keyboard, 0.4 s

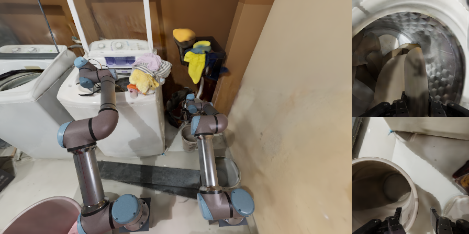R 149 1076 944, 2 100 -9, -22 9 97, 49. L -517 646 949, 27 87 42, 38 -50 78, 32. Camera 1420, 1 73 68, 100 -1 0

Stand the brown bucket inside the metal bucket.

R> a1 f28 L> r39 s14 i2 q1 l2 z30
